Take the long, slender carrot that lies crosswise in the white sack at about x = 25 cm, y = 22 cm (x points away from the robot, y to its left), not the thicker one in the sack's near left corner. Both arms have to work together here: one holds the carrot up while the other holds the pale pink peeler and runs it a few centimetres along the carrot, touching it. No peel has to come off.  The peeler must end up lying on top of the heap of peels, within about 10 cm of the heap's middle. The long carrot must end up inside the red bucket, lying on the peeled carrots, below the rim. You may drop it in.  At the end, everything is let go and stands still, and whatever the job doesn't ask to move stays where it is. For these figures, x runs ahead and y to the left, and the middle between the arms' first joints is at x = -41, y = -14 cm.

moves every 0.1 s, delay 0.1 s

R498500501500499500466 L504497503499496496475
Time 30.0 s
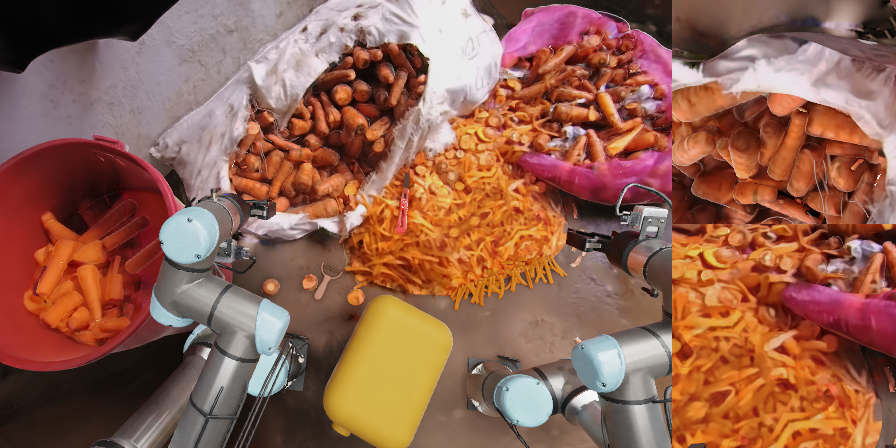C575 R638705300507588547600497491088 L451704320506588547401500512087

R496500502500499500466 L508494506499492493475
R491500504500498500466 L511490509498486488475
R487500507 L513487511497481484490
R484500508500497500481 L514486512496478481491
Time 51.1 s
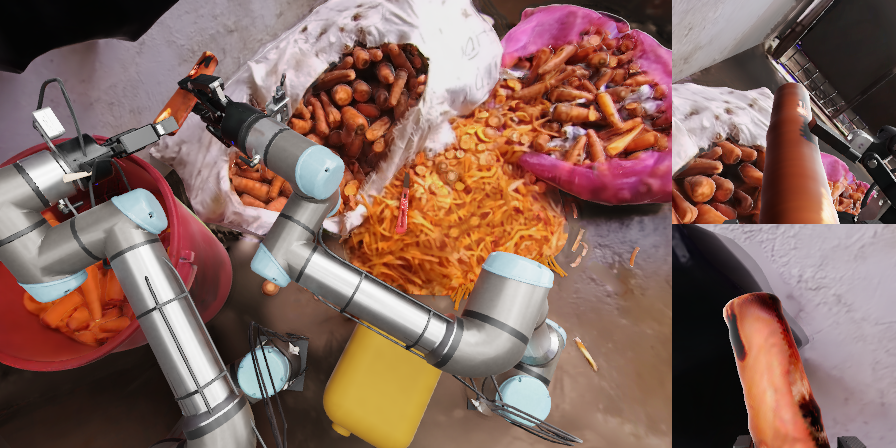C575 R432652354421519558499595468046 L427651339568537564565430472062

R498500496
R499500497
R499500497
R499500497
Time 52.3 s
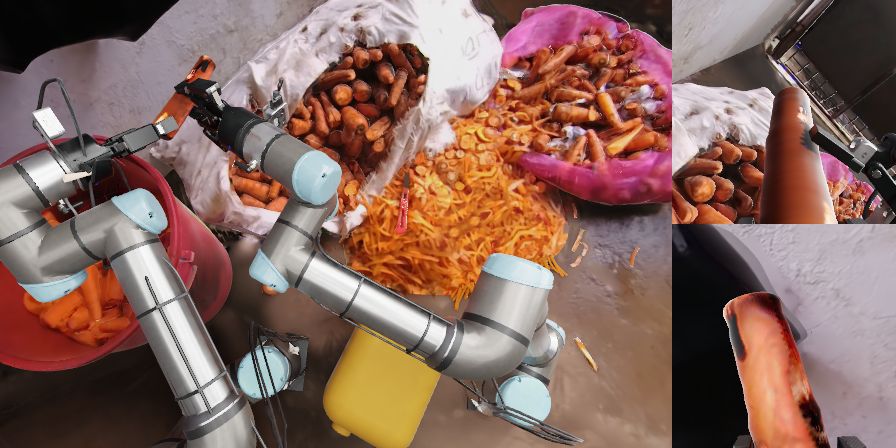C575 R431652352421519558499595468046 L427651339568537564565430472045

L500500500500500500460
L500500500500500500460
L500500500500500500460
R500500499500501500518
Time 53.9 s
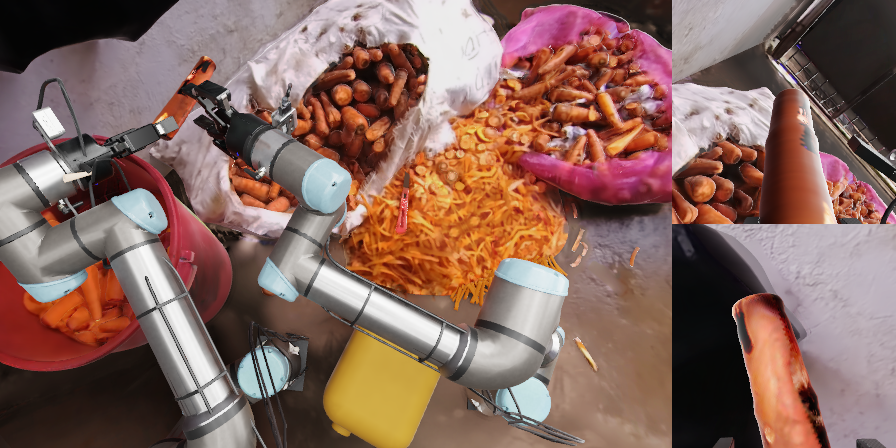C575 R436651348421518559499595468064 L427651339568537564565430472042

R518495488
R514496491
R514494491
R513492491
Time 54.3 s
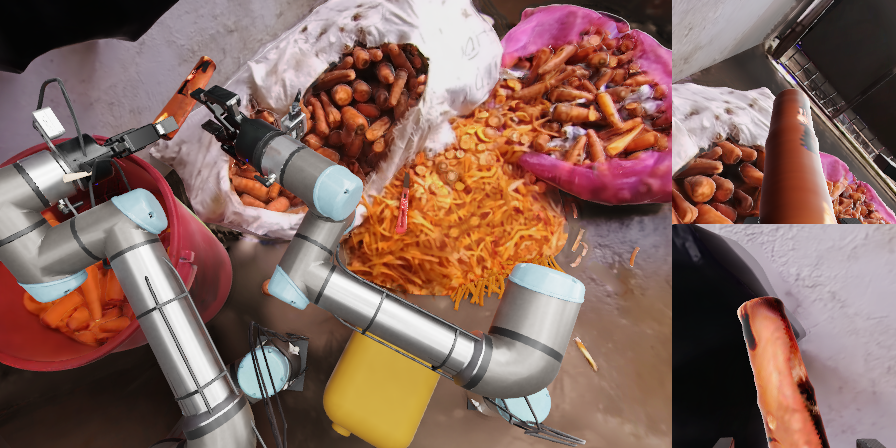C575 R440649345421518559499595468064 L427651339568537564565430472042

R514490491
R515488490
R515488490
R515487490
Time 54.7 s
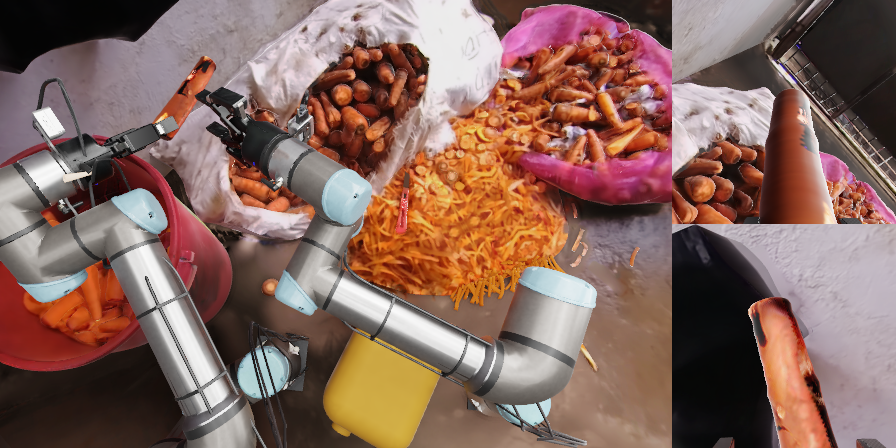C575 R443647343421518559498595468064 L427651339568537564565430472042

R515487490
R515487490
R512490492
R508494495
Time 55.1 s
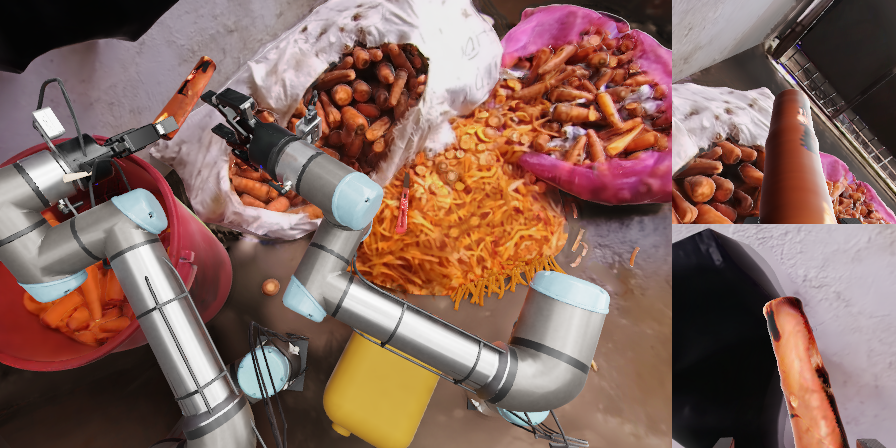C575 R447644340421518559498595468064 L427651339568537564565430472042

R505497498
R502499499
hold
hold
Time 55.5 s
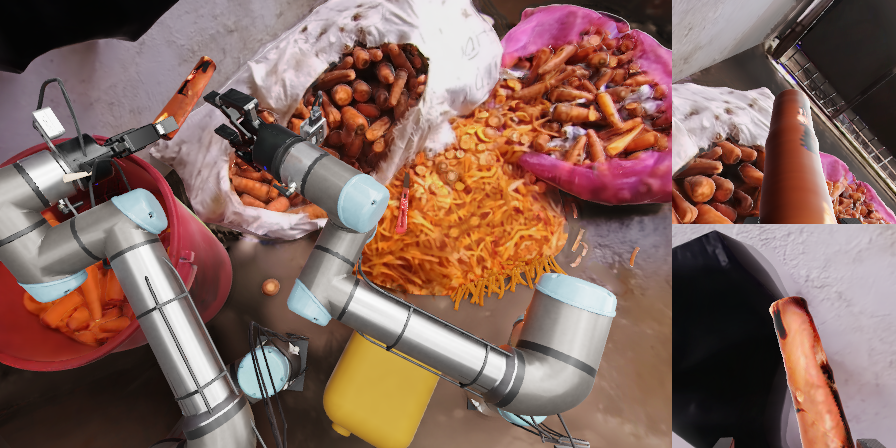C575 R448642339421518559499595468064 L427651339568537564565430472042

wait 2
R496514498499499497500
R485551488495497489500
R473605470490493478500
R475598471490493479500
R473648451486489468500
R482618460489491475500
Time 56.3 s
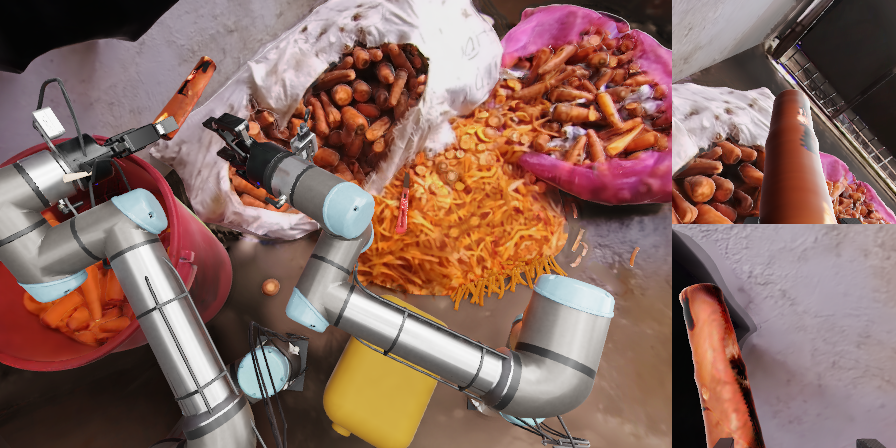C575 R443660335422533554512592462064 L427651339568537564565430472042

R489667437484487463500
R496632448487490471500
R499600459490492478500
R515639438486489469500
